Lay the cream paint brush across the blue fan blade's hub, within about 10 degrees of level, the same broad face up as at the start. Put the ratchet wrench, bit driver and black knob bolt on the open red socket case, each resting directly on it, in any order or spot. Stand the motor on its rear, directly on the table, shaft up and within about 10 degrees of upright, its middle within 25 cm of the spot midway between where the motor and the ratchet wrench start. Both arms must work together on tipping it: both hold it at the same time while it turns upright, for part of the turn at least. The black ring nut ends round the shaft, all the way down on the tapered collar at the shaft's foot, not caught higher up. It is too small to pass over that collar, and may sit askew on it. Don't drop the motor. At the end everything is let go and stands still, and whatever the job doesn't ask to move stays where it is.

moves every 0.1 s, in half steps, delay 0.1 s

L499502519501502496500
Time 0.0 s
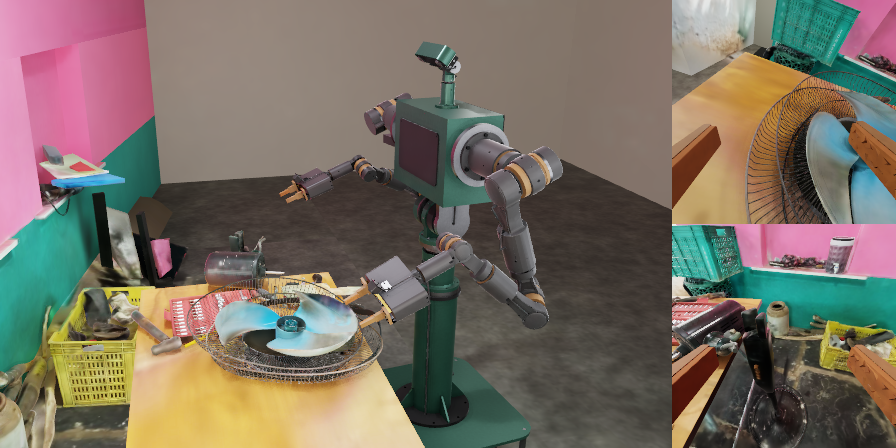C520 R453677792412534467466502594072e578689846 L507681588413540470458473586072e621702636

L500498534503502492500
L498498552504504489500
L495498566505506487500
L493500595509510482500
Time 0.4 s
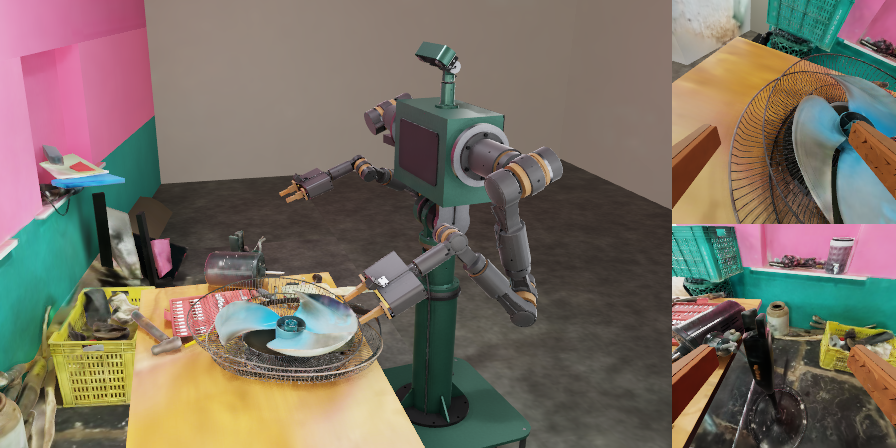C520 R453677792412534467466502594072e578689846 L507683600417550475458475587072e614702643

L493502619511512476500e415492563
L492500627511512474493
L490500633511514474493
L490500633513514475495
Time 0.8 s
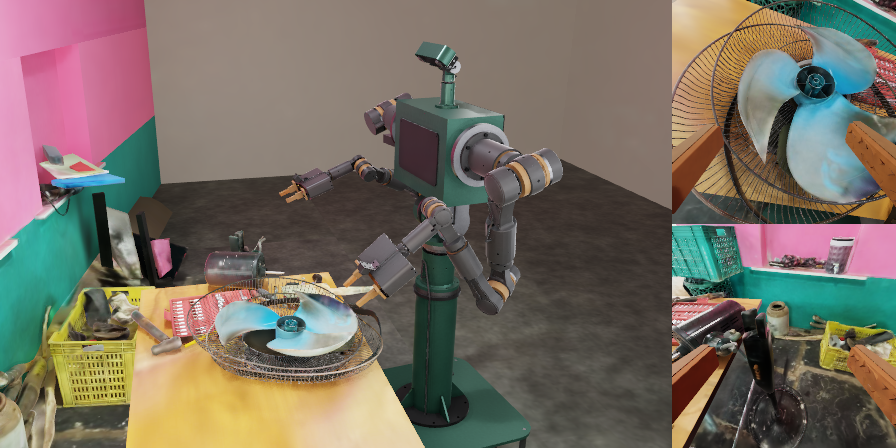C520 R453677792412534467466502594072e578689846 L506685627428568487462477589066e598699657

L493502630512512472500e442452596
L493504631510512472500e454446598
L493504631512512472500
L493506630512512472494
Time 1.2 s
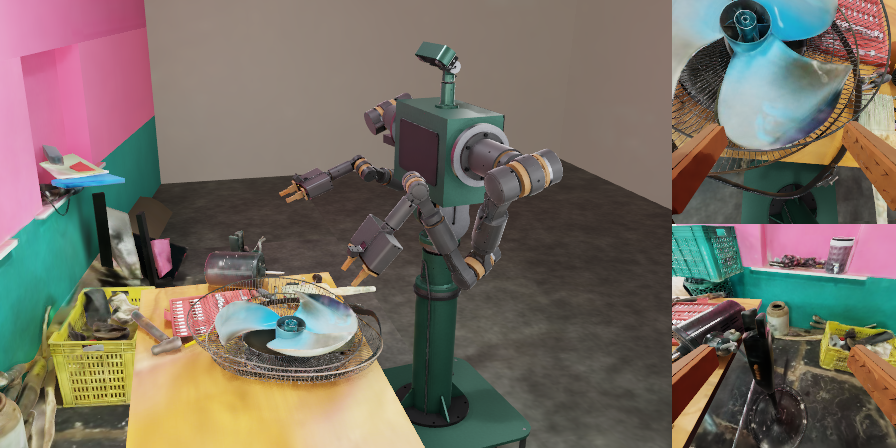C520 R453677792412534467466502594072e578689846 L505687656444583499466478591064e587690675

L493506631513512471494
L493510625510510472495
L494516623510510474500
Re500500500 L497508567505506485500e483488506
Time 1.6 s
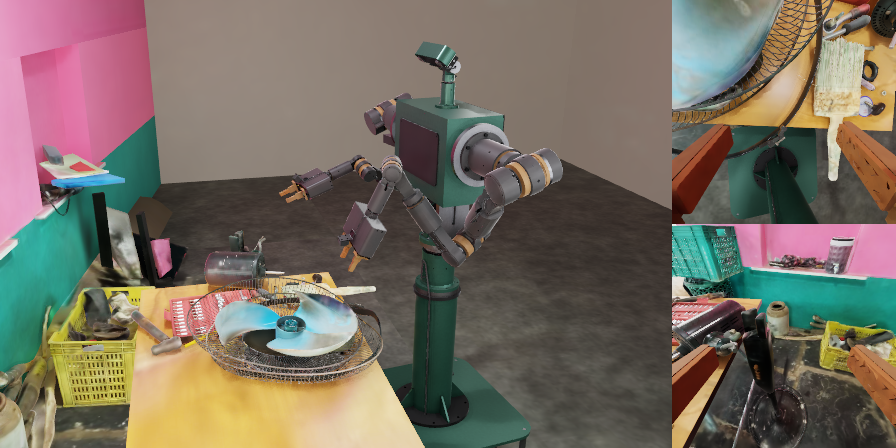C520 R453677792412534467466502594072e578689846 L504690685464593510470478593057e582681686

Re500500500 L500500513e481512476
L491518542498502493500
Re500500500 L493518542499502491500e491498497
Re500500500 L499502508e484510479
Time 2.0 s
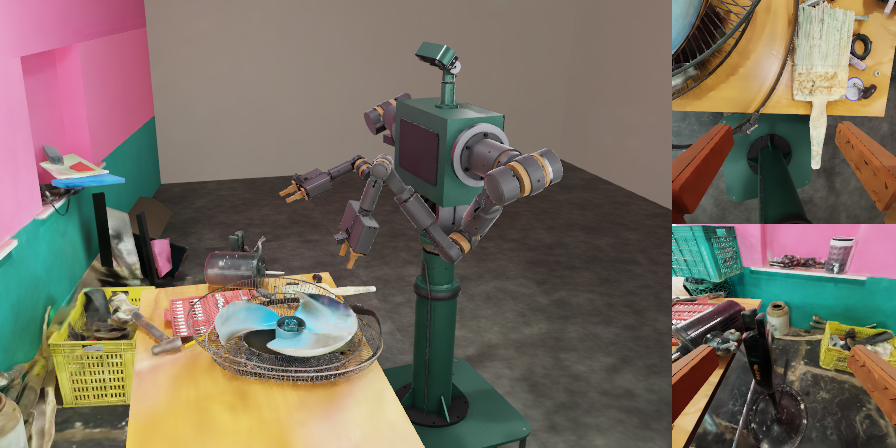C520 R453677792412534467466502594072e578689846 L504693693471595512470479593056e580679686

L492516544499504491500
L489550577495504485500
Re500500500 L494536545495502492500e495500496
L494542540492502493500
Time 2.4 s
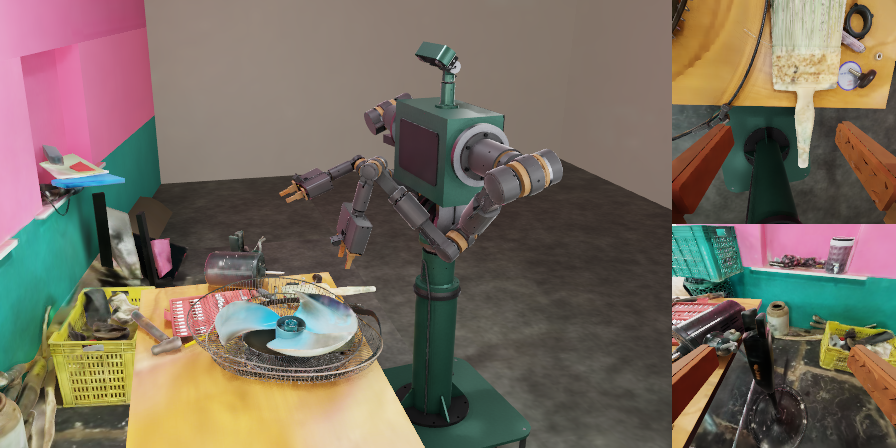C520 R453677792412534467466502594072e578689846 L503700704478597510471484594056e578679686

L485568548486500493500
Re500500500 L493542525491500497500e493504491
L492544523491500497500
L486556527488498498500
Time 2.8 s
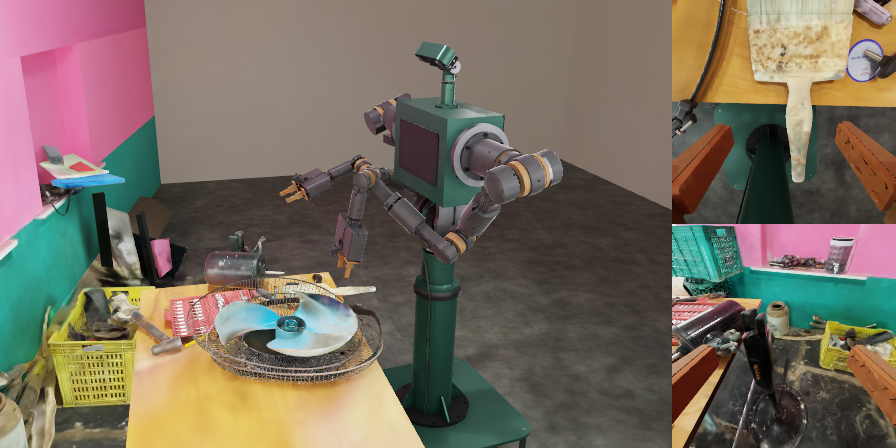C520 R453677792412534467466502594072e578689846 L501712711481598501471493595056e577679685

Re500500500 L495530515494500498500e491500495
L494526511494500498500
L491526512492500499500
Re500500500 L495510507e491498497
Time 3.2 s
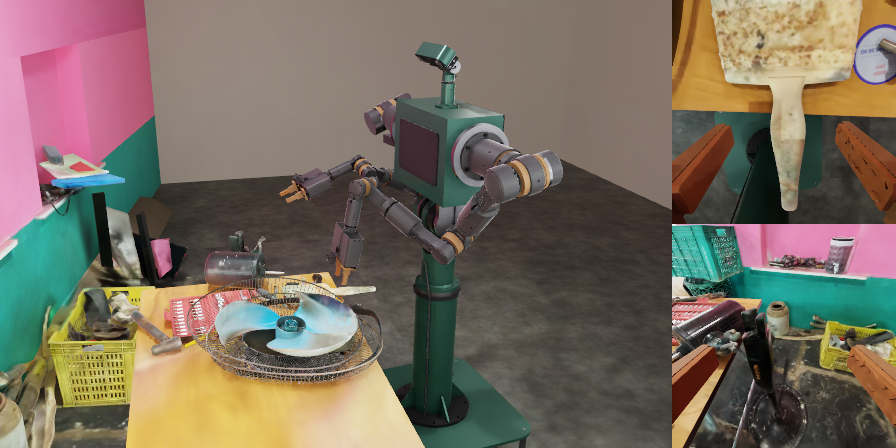C520 R453677792412534467466502594072e578689846 L501720715484599495471500596056e575679684

L494506504
L494502500
L496498499
L496496499
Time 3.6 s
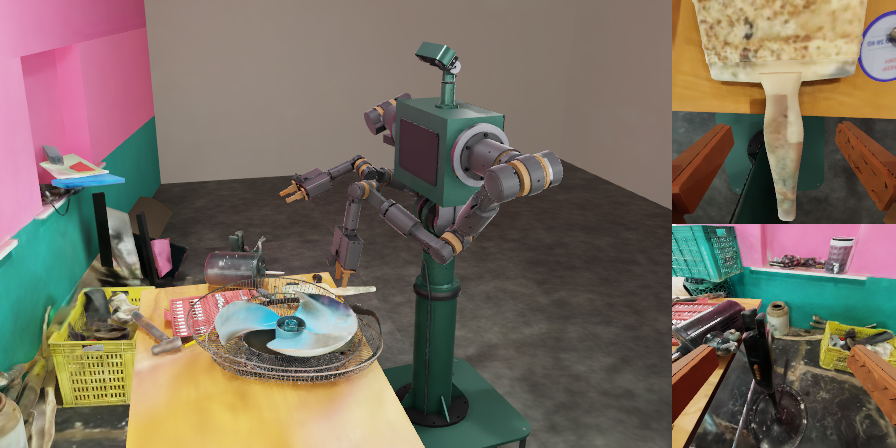C520 R453677792412534467466502594072e578689846 L500721716484599495471500596056e574679684

L496496499
L496496499
L496496499
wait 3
L496510499498498499500
L492520497497496501500
L491528495
L491536495
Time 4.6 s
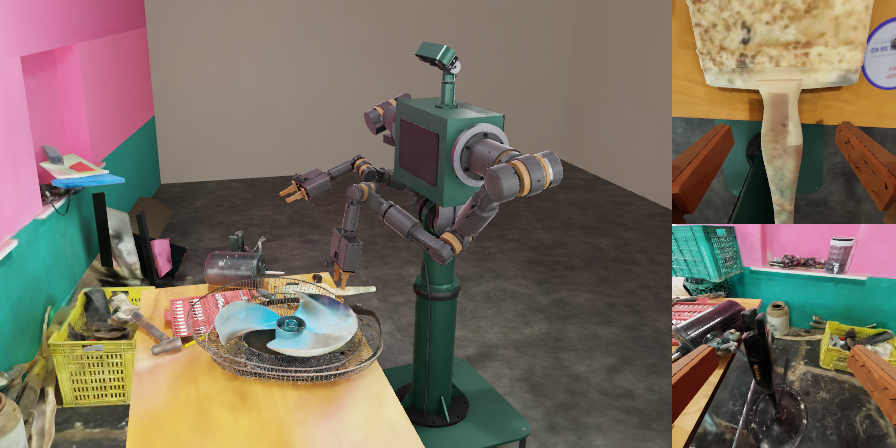C520 R453677792412534467466502594072e578689846 L499724715483598494469500595056e574679683

L495530496
L497520497e508498507
L498510499500500500463e509496512
L503504503501498498463
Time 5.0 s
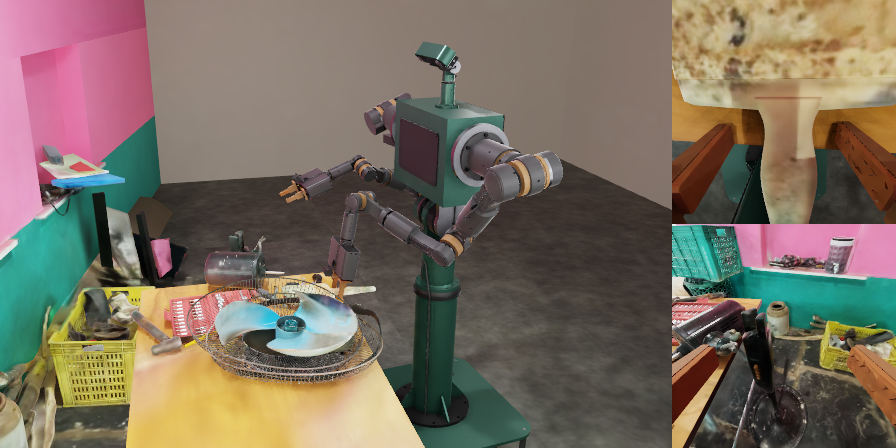C520 R453677792412534467466502594072e578689846 L498729714483598494469501595047e575680683

L500500500500500500473
L500500500500500500485
L500500500500500500487
L500500500500500500487
